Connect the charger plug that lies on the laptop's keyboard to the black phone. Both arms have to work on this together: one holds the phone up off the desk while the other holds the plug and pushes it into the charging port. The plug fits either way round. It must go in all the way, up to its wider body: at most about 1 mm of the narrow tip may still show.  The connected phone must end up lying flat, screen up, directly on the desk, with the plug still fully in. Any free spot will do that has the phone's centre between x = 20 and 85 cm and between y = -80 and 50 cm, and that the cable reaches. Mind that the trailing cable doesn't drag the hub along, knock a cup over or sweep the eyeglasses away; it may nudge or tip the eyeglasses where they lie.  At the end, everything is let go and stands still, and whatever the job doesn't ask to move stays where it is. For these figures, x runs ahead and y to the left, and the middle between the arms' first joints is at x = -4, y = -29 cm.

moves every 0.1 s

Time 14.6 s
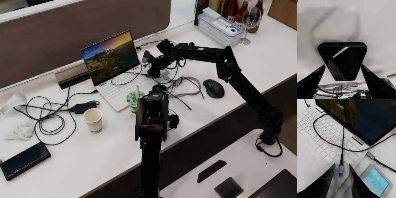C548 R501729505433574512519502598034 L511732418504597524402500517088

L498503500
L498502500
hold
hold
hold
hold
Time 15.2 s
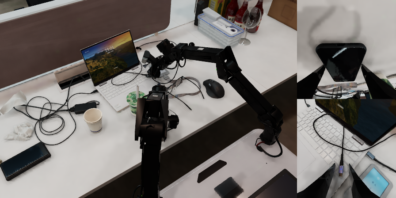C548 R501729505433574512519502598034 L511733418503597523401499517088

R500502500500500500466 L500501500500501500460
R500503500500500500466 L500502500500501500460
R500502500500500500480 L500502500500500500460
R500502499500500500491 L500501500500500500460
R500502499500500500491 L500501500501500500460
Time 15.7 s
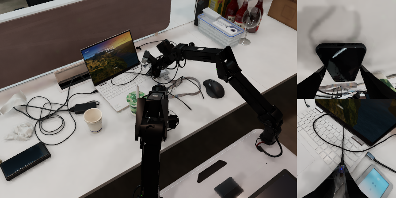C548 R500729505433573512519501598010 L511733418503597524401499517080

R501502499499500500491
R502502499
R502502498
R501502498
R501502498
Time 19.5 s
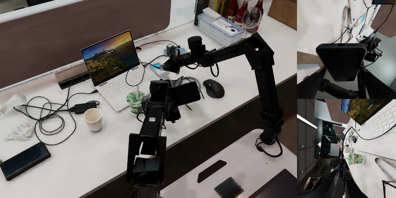C548 R515691472405512472508599515010 L524692427540553575475428564080

R500470486487503513491 L513471509520519504490
R500470487487504513491 L513472509520519504490
R500470487487504513491 L513472508520519505490
R501471488487504513491 L513469508521519505490
R502472487486505513491 L513468508522519505490
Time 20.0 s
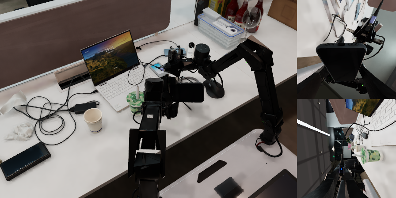C548 R515685465403494475497599490010 L528688430555543572494416554080

R502475486488504512491 L513468507522519505490
R502476485491504510491 L513469506521520505490
R502477483496503509491 L512470505520518504490
R503478482499503508491 L511472504519517503490
R503479482502503507491 L509476503515512502490
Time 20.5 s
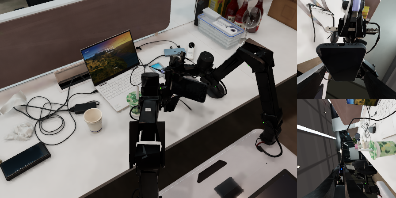C548 R515681456403483482489595472010 L532682434571532563512406533080

R502481484503502506491 L507478501512509501490
R502482488504502505491 L505480501509506501490
R502485494505502505491 L504481501508505500490
R502485495505502505491 L504483500507504499490
R502486495504502505491 L504485500506503499490
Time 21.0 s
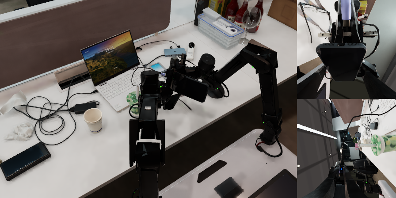C548 R516680450403483481489595472010 L533680434573530561515405528080

R502485493504502505491 L504484500506503499490
R501486493504502505491 L503484500506503499490
R501486496504502505491 L503486500505502499490
R502487497504502505491 L502491500504501500490
R502486496504502505491 L501494499
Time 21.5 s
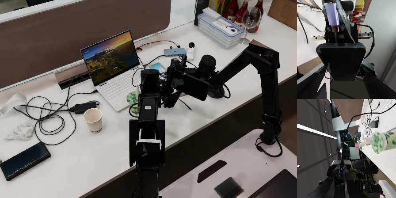C548 R516679448403483481489595472010 L534677434575527561515404524080

R502486498504502505491 L500496499
R501486499505502505491 L500498500
R501487500504502505491
R501487501504502505491
R502487501504502505491
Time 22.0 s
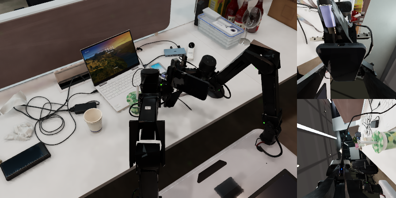C548 R516679447403483482489595472010 L534676434575526561515404523080

R502487501504502505491
R501489501504502505491
R501493500502501503491
R500496500
hold
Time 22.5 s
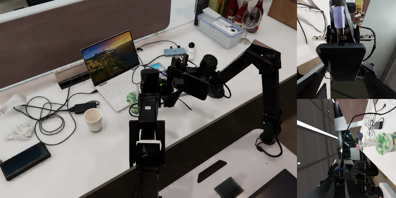C548 R516676447404480483484596476010 L534676434575526561515404523080

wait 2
R500499500
R501500499
R502500498
R503500498
R504502497
R504502497
R503502498
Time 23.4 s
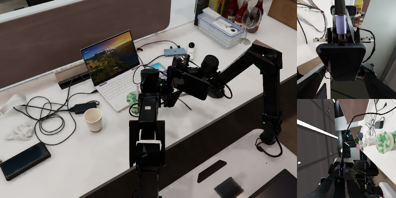C548 R517675446404479483483596476010 L534676434575526561515404523080

R502501498
R501502499
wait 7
R501501500
R501502500
R502501498
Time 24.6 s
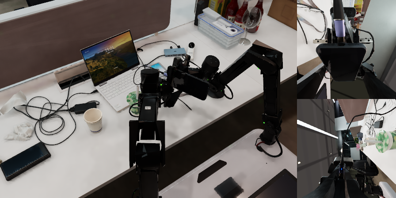C548 R518676446404479483484596476010 L534676434575526561515404523080

R503501498
R504500497
R505498496
R507498495
R508499493
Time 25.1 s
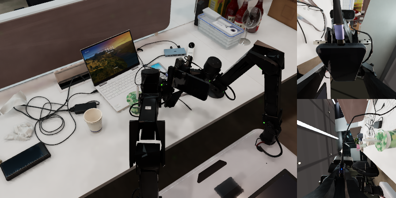C548 R520676445403479484483596476010 L535676434575526560515404523080

R506500493 L498500501
R505500493 L498500501
R506500493 L498500502
R507500492 L497501502
R506501492 L496501503
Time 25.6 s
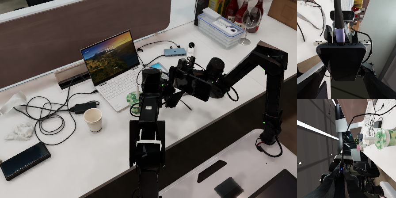C548 R522676444403479486483595476010 L536676433577525558515404522080

R506501491501497500491 L495501503
R505501492502497500491 L494501504500497501490
R504500492502496499491 L494501505500497501490
R503500491502495499491 L494501505500497501490
R502500491502495500491 L494501505500496501490
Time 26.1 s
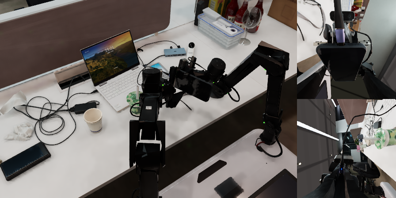C548 R523676444403479488482595475010 L537676433578525557515404522080

R502501490502495500491 L494501504500497501490
R502501491502495500491 L494501504500497501490
R503501491502495500491 L494501504500497501490
R503500491502495500491 L495501504500497501490
R502501491502495500491 L494501504500497501490
R502501491502495500491 L494501504500497501490
R502501491502495500491 L495501504500497501490
R502501491502495500491 L495501504500497501490
R502501491502495500491 L494501504500497501490
R502501492502495500491 L494501504500497501490
R502501492502495500491 L495501504499497501490
R502501491502495500491 L495501504499497501490
R502501491502495500491 L494501504500497501490
R502501491502495500491 L494502504500497501490
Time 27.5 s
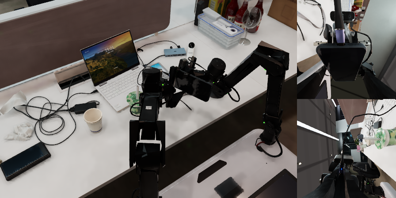C548 R523676444403479488482595476010 L537676433578526557515404523080

R502501491502495500491 L495501504500497501490
R502501491502495500491 L495501504500497501490
R502501491502495500491 L495501504500497501490
R502501492502495500491 L494501504500497501490
R502501492502495500491 L494502504500497501490
R502501491502495500491 L495501504500497501490
R502501491502495499491 L495501504500497501490
R502501491502495500491 L494501504500497501490
R502501491501495499491 L494501504500497501490
R502501491501495500491 L495501504500497501490
R502501491501495499491 L495502504500497501490
R502501492501496499491 L494502504500497501490
R502502492501497499491 L494501504500497501490
R503501493 L495501504500497501490
R503501493501497499491 L495501504500497501490
R502501492501497499491 L494501505500497501490
